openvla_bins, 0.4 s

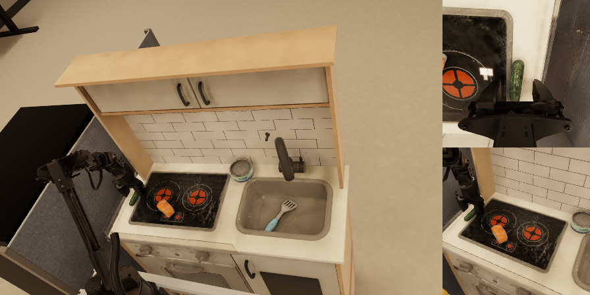R -267 135 1159, 29 63 72, -94 3 35, 49. Camera 916, -29 -65 -70

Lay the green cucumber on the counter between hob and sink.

129 130 130 128 128 128 23
